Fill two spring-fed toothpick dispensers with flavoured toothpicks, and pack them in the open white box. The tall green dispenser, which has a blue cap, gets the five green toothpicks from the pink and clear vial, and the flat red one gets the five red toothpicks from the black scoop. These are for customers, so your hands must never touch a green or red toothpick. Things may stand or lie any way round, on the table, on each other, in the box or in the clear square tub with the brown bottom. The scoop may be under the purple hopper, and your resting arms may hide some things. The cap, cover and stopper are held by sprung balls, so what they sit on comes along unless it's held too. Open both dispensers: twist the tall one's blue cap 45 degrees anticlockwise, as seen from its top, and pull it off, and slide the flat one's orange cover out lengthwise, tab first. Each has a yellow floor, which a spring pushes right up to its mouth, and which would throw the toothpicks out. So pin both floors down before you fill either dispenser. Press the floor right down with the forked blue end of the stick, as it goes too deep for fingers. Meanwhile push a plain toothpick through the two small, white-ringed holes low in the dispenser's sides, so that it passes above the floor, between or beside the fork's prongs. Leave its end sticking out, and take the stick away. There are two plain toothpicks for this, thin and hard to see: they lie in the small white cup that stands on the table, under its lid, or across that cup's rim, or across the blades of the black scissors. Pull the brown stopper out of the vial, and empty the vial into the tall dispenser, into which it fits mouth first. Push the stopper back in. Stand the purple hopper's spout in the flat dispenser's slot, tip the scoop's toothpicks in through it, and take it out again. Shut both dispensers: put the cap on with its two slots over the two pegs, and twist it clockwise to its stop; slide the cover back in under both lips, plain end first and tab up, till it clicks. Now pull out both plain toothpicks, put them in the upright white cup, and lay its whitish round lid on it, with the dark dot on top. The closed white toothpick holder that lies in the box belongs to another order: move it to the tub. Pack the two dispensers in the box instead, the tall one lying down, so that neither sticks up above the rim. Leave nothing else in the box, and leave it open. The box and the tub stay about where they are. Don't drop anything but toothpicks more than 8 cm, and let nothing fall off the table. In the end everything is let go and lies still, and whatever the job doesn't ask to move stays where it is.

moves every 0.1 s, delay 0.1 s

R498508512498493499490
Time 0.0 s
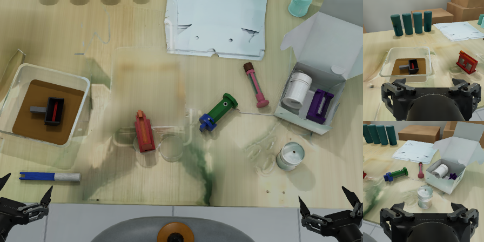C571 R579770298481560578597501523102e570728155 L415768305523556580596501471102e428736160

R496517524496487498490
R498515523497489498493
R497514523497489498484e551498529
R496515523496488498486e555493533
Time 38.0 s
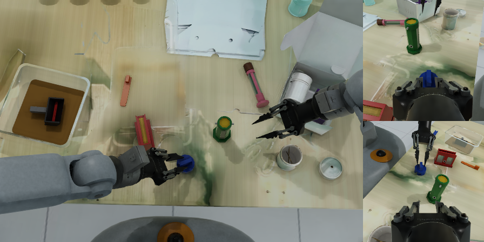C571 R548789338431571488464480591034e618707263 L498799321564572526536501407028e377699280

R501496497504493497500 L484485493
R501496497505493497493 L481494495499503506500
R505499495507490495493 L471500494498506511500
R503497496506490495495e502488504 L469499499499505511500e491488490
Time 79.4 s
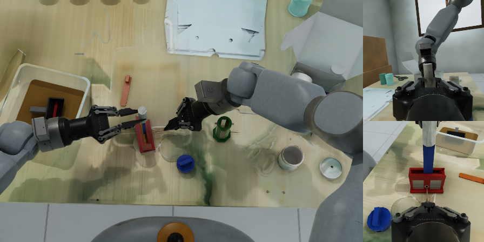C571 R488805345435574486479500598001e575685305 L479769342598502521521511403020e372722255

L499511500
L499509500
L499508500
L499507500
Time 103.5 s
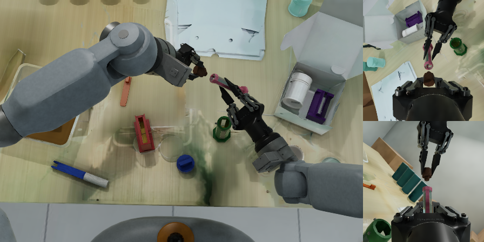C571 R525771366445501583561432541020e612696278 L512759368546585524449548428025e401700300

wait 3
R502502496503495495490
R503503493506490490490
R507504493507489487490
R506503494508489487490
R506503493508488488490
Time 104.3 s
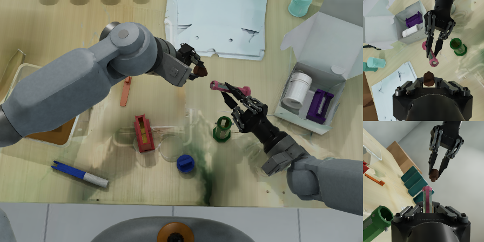C571 R526772363434503575544421542020e613694277 L513759367546585524449548428025e401700300

R506503493507488488490e507493493
R507503494507489487490e507492492
R507501495508490488490
R506501494508489488490
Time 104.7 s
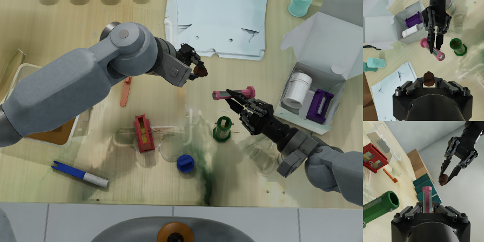C571 R527774359423508563522410539020e615691275 L513759367546585524449548428025e401700300

R506503493507488487490
R506502494507489487490
R506501494508489487490
R506502493508489487490
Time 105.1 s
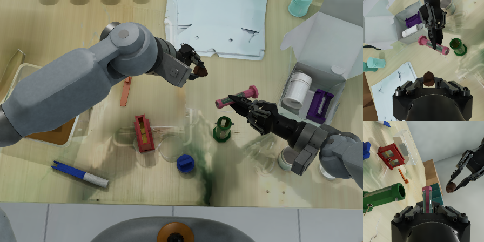C571 R529775355415517550499405531020e616686275 L513759367546585524449548428025e401700300

R506502495508489487490
R506502495508489488490
R505502495508489488490
R503501497505493492490
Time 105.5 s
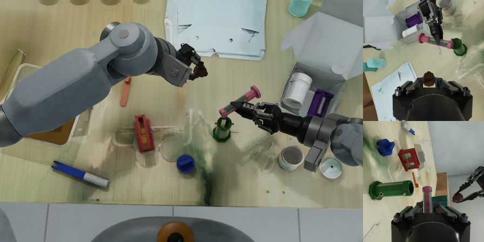C571 R531777351412528538477404518020e616682276 L513759367546585524449548428025e401700300

R501501500503496496490e501498499
R501505499502497497490
R501506499501497497490
R501507497501497496490
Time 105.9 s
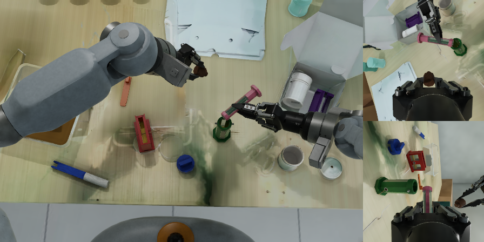C571 R532778351412531535472405514020e616681276 L513759367546585524449548428025e401700300

R500507497502497496490
R500506498502497497490
R499503499
hold
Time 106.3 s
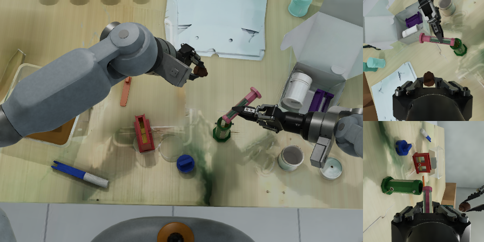C571 R532780350412534533468406511020e615681276 L513759367546585524449548428025e401700300

hold
hold
R500502500504499499490
R501504500507498498490
R500501500514498494490
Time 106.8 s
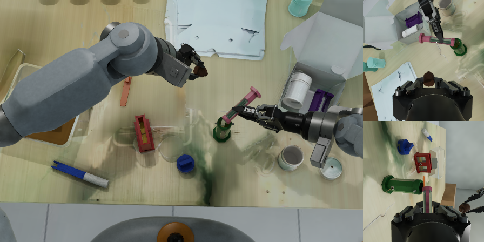C571 R533781350412533533467406506020e615681276 L513759367546585524449548428025e401700300

R497497499521497491490
R495494495528494486490
R494491494534492483490
R493490494535490482490e511493484
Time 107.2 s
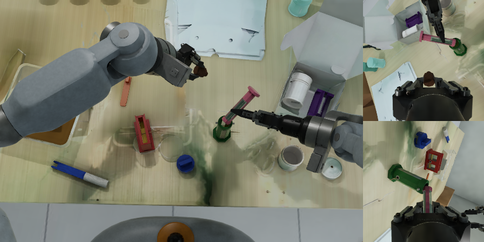C571 R532780350416536540450420466020e617679273 L513759367546585524449548428025e401700300

R491490493533488482490e509493486
R491489496530488482490
R490489495527487482490
R492492496520490486490
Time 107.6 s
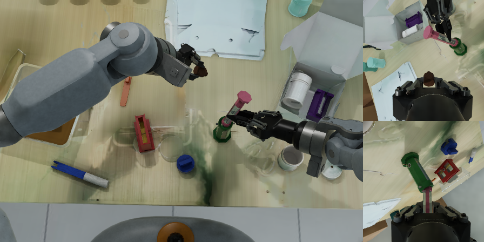C571 R529778347419542542443464426020e620675270 L513759367546585524449548428025e401700300

R493494497515492489490
R496496498507496494490e502497496
R497496500e503501495
R499497501
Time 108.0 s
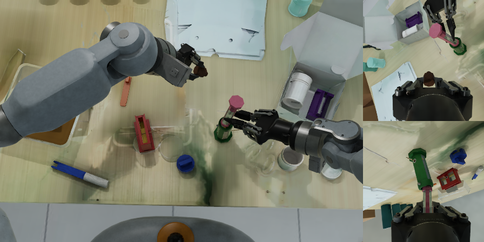C571 R528777346420544541445475420020e620672269 L513759367546585524449548428025e401700300

hold
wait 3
R499487501497502504490 L499500491499500494490
R500474502495504507490 L498500483498500488490
R500478504493507510490 L494502479497499486490
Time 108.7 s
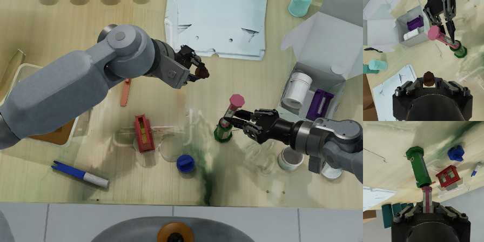C571 R528771346419541543443467425020e621673267 L512759363555580523454552428025e396703296

R499488505491508512490 L496501478497500486490
R499499502489508513490 L504504481498500489490
R501501503489508512490 L510507486498500493490
R502502501493505507490 L510505491499500496490
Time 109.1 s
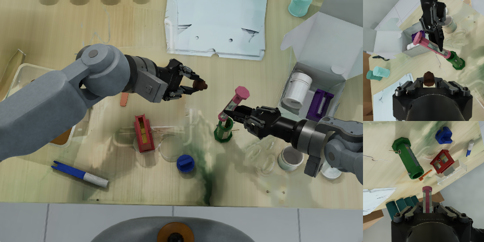C571 R527769347418533546443447437020e622675265 L514761357565573520461555426025e390709290

R501501502493505507490 L504501498e501508497
R501499504490507511490
R501500503489508513490e503515494
R502501503489509512490e504515493
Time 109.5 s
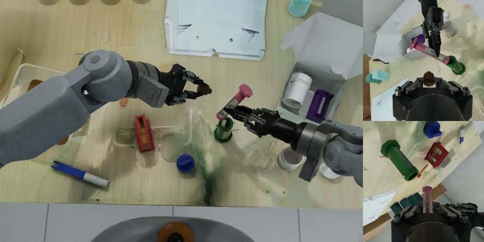C571 R527769349418527550447431451020e623679264 L515761357566572521462556426025e391711289

R501501503489509512490
R499500502489508513490
R499500501489508513490
R500500501489508513490
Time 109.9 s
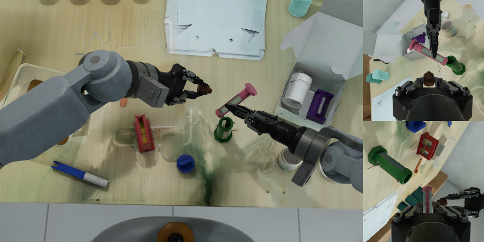C571 R528769350421521557456415470020e624683262 L515761357566572521462556426025e391711289

R499499501489508513490
R499500501488508513490
R499500501488508513490
R499499501489508513490
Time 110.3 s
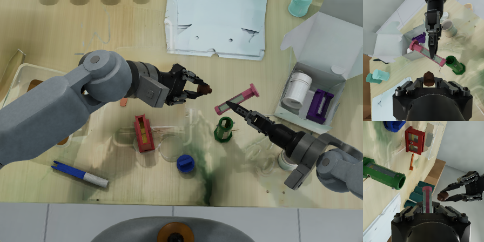C571 R528768351424517562468406488020e624686262 L515761357566572521462556426025e391711289

R498499501489508513490
R498499501489508513490e502511493
R499499501489508513490e502511492
R500500502489509513490
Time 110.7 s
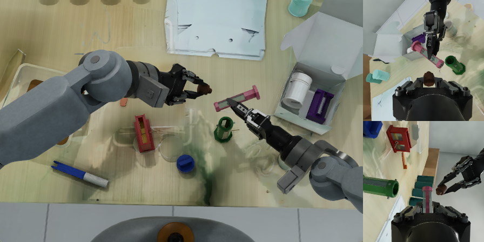C571 R528768352429514569486401506020e624689260 L515761357566572521462556426025e391711289

R499500502489509513490
R497499501489508513490
R497498501489507513490
R498498501489508513490
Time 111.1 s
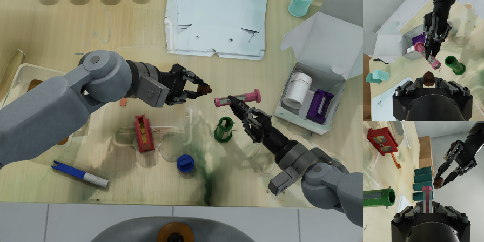C571 R528768354436513575506403522020e625692259 L515761357566572521462556426025e391711289

R499499501489508513490
R498499501488508513490
R498499502488508512490
R498498501489508513490e501507493
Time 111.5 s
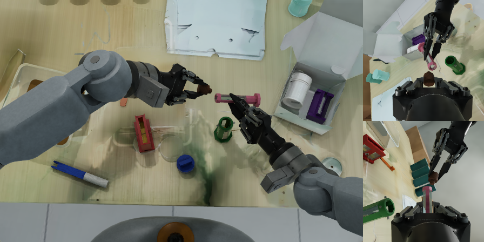C571 R528768355444516581529412538020e625694257 L515761357566572521462556426025e391711289

R498498501490508513490e501508493
R499499501489508513490
R497498500494504508490
R498498500
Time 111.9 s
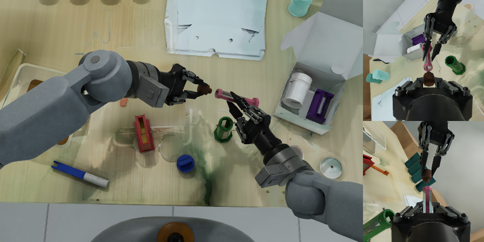C571 R528767356448518584544422544020e625695256 L515761357566572521462556426025e391711289

hold
hold
hold
L502500499
L505500499
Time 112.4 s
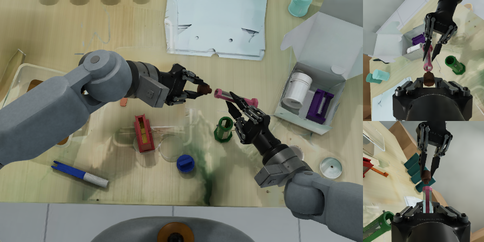C571 R528767356448518584544422544020e625695256 L515761357566572521462556426025e391711289

L507500498
L506501499
L505502499
L505503499
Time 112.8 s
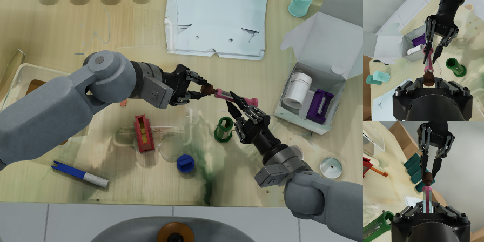C571 R528767356448518584545422544020e625695256 L517761356566572521462556426025e392712290

L505504499
L505505499
L504504499
R498499499 L505504498
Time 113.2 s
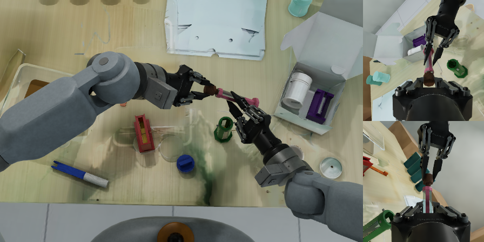C571 R529768356449518584544422544020e625695256 L519761356566572521463556426025e393712291

R497498499 L506505498
R496498498 L507505497
R495497498 L505505497
R494497498 L504504496
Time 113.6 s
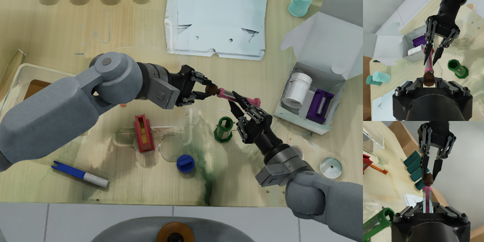C571 R530768356450518585544422543020e625695256 L520762357566572522463556426025e394712291

R494496498 L504503496
R494496498 L504503496
R493496498 L504503496
R493496498 L503503496
R493496498 L503503496
R493496498 L503503496
R493496498 L503503496
R493496498 L503503496
R493496498 L503503496
R493496498 L503503496
R493496498 L503503496
R493496498 L501502497499502500490
R493496498 L499501498
R494496498 L497501499
R495496499 L496500499
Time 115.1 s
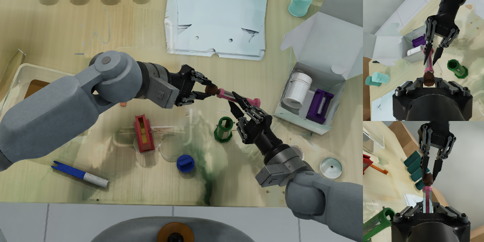C571 R528768356449518584545422544020e625695256 L519762356566573520462555426025e394712291

R496497499 L496499499
L495498501
R503502501 L495498502
R504502502 L495498503
